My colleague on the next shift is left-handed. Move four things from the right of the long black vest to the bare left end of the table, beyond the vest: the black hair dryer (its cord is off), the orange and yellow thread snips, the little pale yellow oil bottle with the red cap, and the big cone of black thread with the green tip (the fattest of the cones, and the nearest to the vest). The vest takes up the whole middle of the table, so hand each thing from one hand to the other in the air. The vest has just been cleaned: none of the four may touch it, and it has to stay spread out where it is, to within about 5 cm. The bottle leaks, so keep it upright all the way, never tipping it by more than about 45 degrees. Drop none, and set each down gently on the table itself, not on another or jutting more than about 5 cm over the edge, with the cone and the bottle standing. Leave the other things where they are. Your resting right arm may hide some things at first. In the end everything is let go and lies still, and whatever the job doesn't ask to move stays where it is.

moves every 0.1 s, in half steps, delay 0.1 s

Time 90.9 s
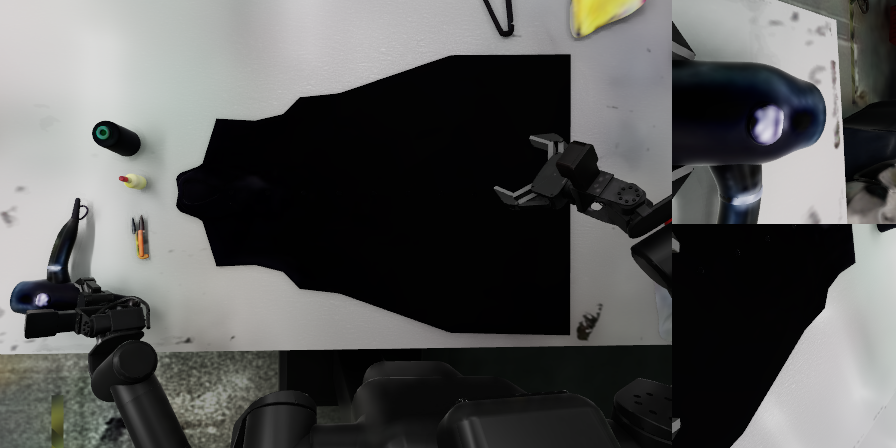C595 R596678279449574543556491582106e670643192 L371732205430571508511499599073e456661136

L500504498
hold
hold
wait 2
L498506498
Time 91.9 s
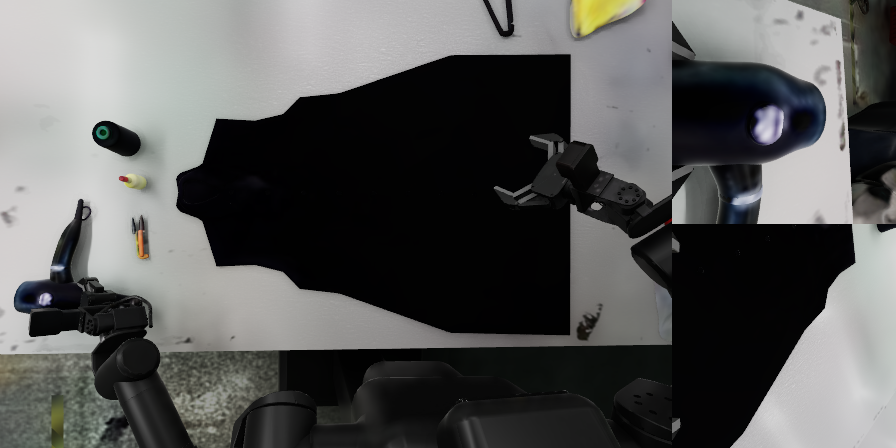C595 R596678279449574543556491582106e670643192 L371735205430571507511500599073e456662137

L500512500
L500514500
L502516500
L502516500
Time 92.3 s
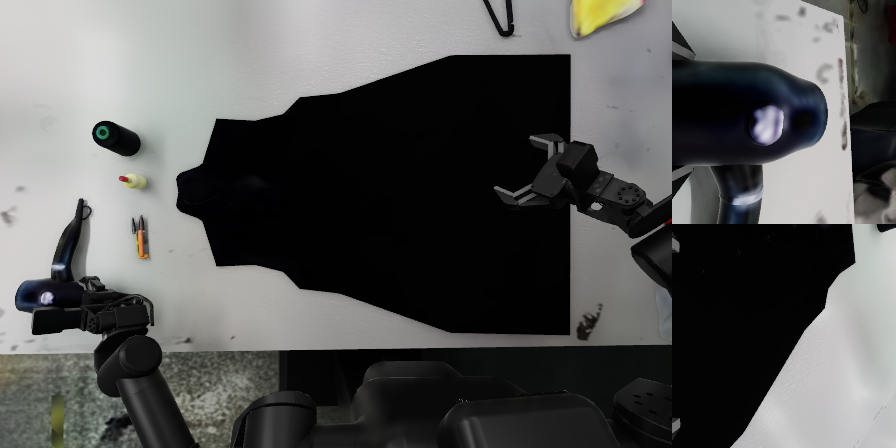C595 R596678279449574543556491582106e670643192 L371736205429570508511500599073e456663138

L504520497
L500500500500500500490
L500500500
hold
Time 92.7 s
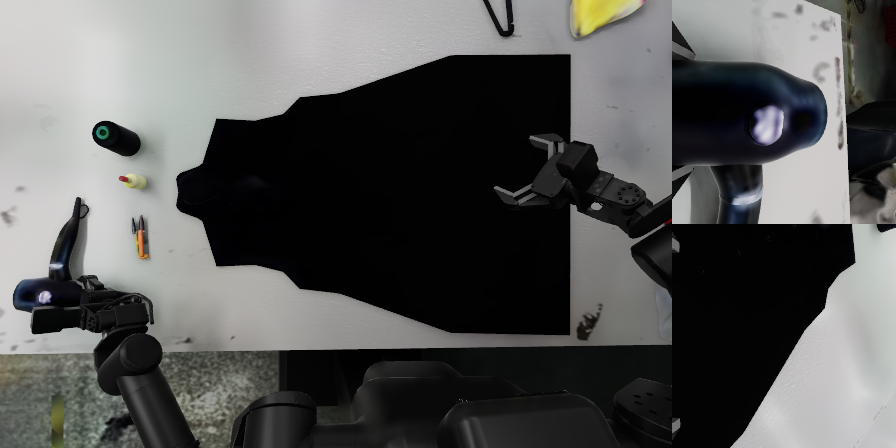C595 R596678279449574543556491582106e670643192 L370737206428569508510499599073e456664139

hold
hold
L500502498500500500534
L502502498500500500534
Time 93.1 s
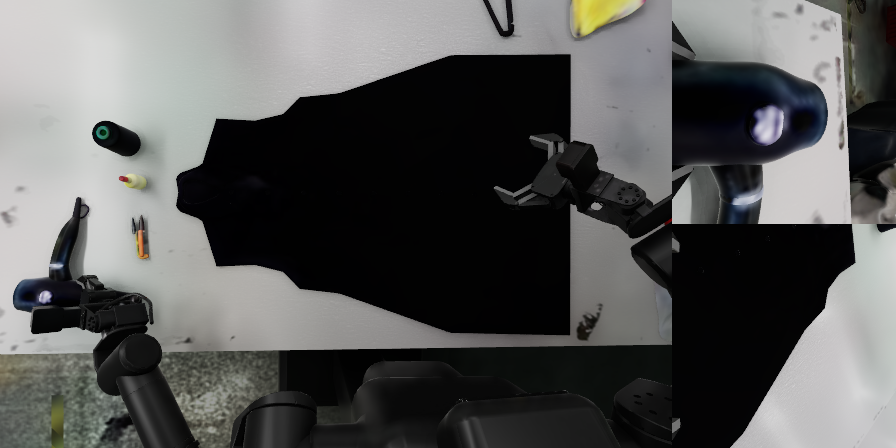C595 R596678279449574543556491582106e670643192 L369736206429570508511499599074e456664139

L502502498500500500531
L502504498500500500513
L502504500
hold
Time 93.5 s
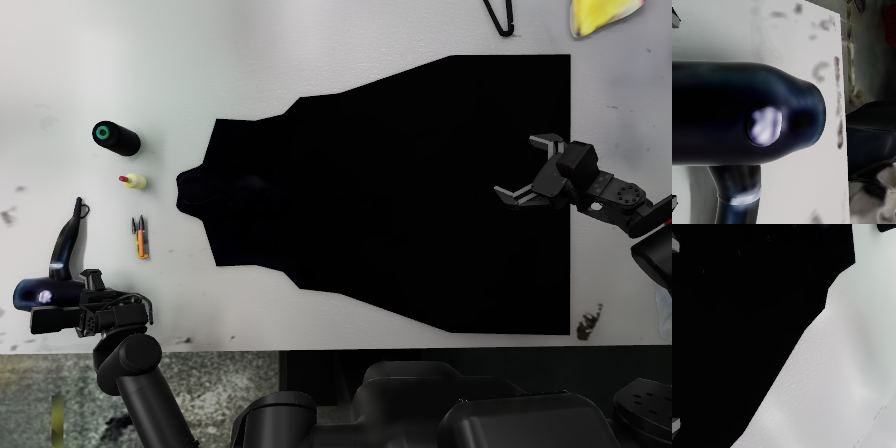C595 R596678279449574543556491582106e670643192 L369736206428569508511499599107e456664139

hold
hold
L506482499
L512462498
L516438497
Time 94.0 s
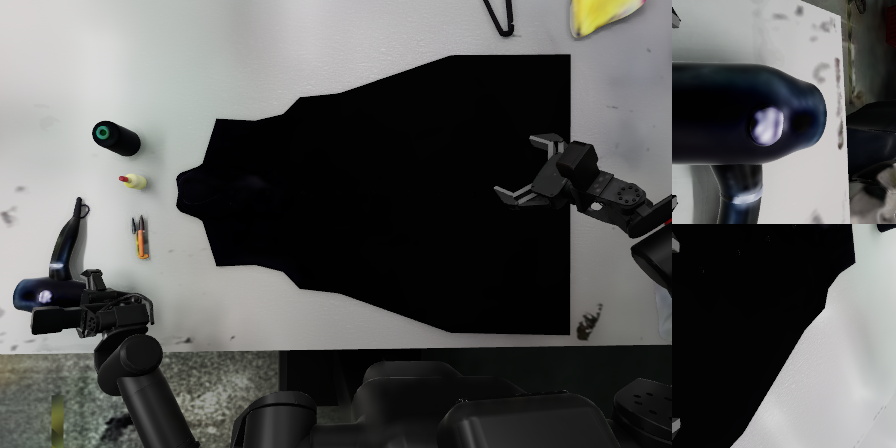C595 R596678279449574543556491582106e670643192 L370735206429570508510499599107e456663137

L522424498
L522418498
L520418498
L516434497
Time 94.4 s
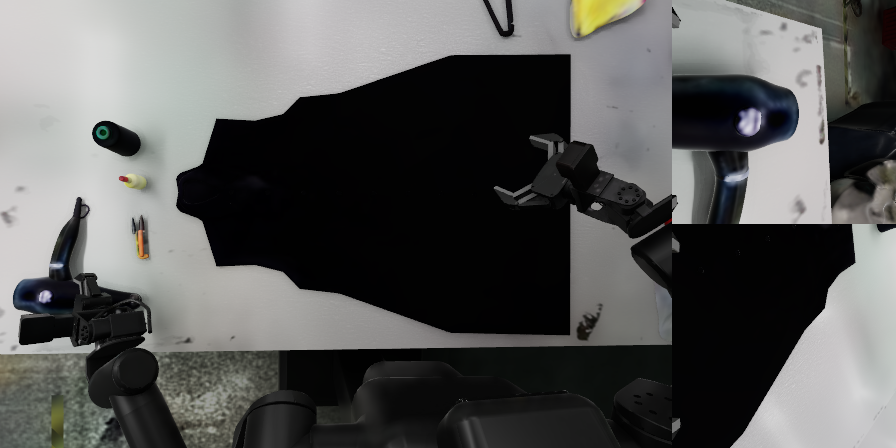C595 R596678279449574543556491582106e670643192 L375720205429570508510499599107e457658131

L512450500
L508476498
L502490500
hold
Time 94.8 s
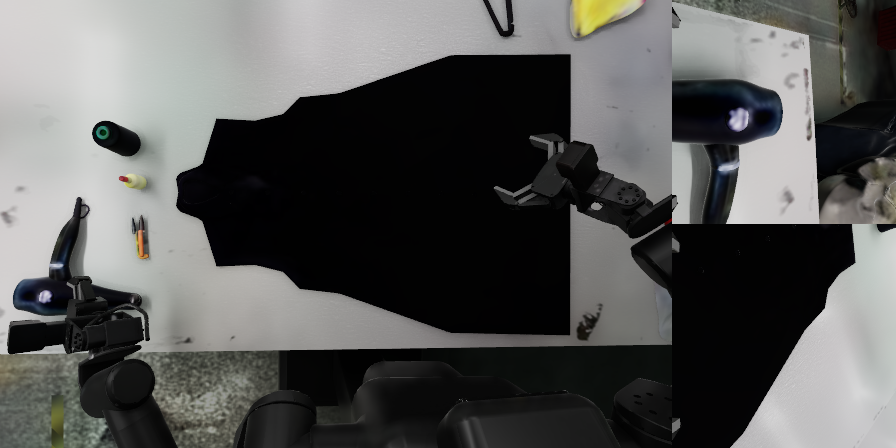C595 R596678279449574543556491582106e670643192 L377712205428569508510499599107e458655128

hold
hold
hold
hold
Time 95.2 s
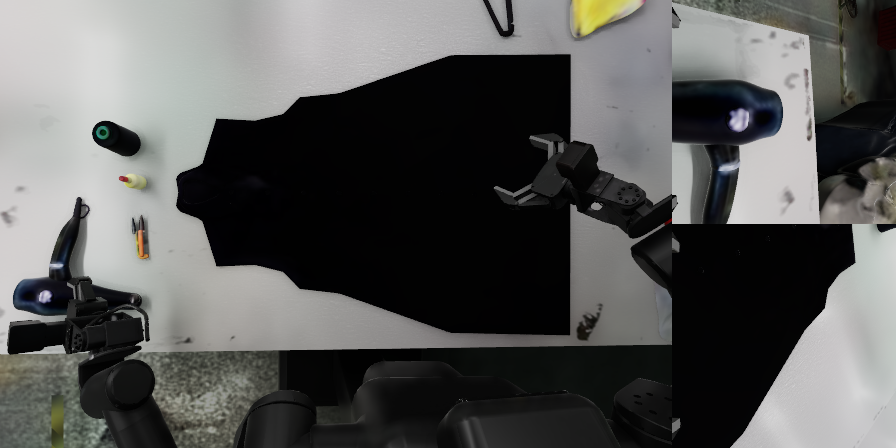C595 R596678279449574543556491582106e670643192 L377712205428569508510499599107e458655128

hold
hold
hold
hold
